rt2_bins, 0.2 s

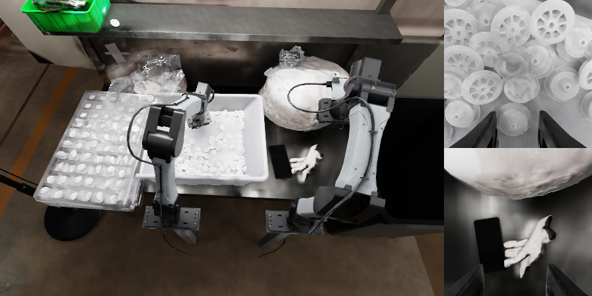R 275 -280 306, 44 0 -90, -1 -100 -1, 46. L 415 161 34, 27 9 -96, 35 -94 1, 32. Camera -178 38 901, 48 1 -88, 4 -100 0

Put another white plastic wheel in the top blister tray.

0 128 128 128 128 128 128 135 128 128 128 128 128 128 168
